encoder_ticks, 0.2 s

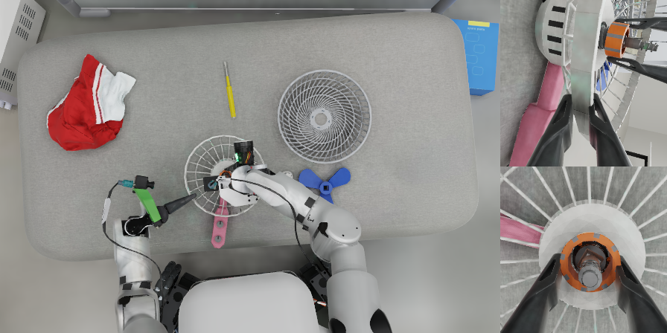R joints -57 -11 66 28 32 36 44, 294 25 69, 11 46 -88, 99 -1 12, 30. L joints -15 18 -4 22 -88 -13 65, 261 115 63, 35 -87 -36, 5 -36 93, 11. Camera 259 -16 1167, 5 -1 -100, -12 -99 1
1400,1925,2804,2371,2409,2459,2543,30,1878,2253,1997,2293,1051,1901,2786,11

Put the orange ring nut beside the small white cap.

1399,1909,2791,2318,2440,2450,2592,19,1878,2253,1997,2293,1051,1901,2786,2
